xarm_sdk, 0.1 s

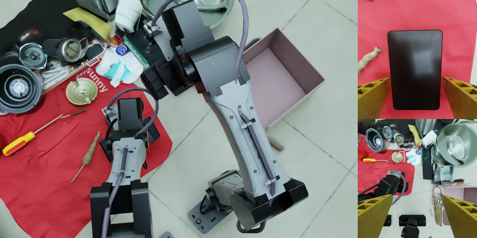R 270 -180 316, 46 -2 -89, -3 -100 0, 93. L 292 -38 14, 33 -4 -94, -16 -99 -1, 93. Camera 1 30 1042, 23 -20 -95, -63 -77 1
right.set_servo_cartesian([270.0, -180.0, 315.6, 179.8, -27.5, -1.8])
right.set_gripper_position(841)
left.set_servo_cartesian([291.7, -38.4, 13.7, -179.3, -19.1, -9.5])
left.set_gripper_position(840)

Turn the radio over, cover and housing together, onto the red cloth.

right.set_servo_cartesian([269.9, -180.0, 315.7, 179.8, -27.5, -1.8])
right.set_gripper_position(850)
left.set_servo_cartesian([289.9, -36.9, 27.2, -179.8, -19.9, -9.3])
left.set_gripper_position(846)
